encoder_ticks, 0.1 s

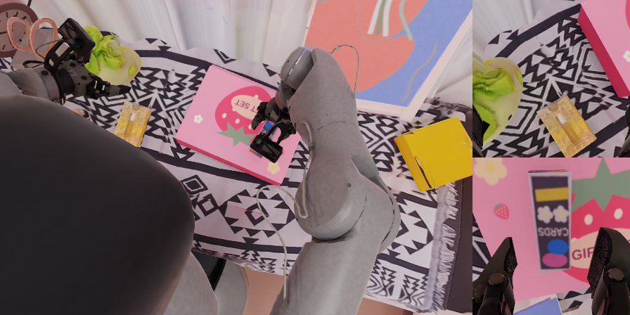R joints 14 -95 -58 -48 -103 -26 -64, 448 -39 141, -28 11 -95, 3 99 10, 66. L joints 109 -80 -122 -133 50 -30 -60, 356 335 251, 78 -24 -57, -29 -96 2, 121. Camera 182 -94 1009, 18 10 -98, 52 -86 1
2212,963,1383,1507,870,1747,1321,66,3286,1137,663,533,2621,1703,1362,121

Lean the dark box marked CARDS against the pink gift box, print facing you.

2194,953,1378,1538,868,1753,1306,66,3286,1137,663,533,2621,1703,1362,121
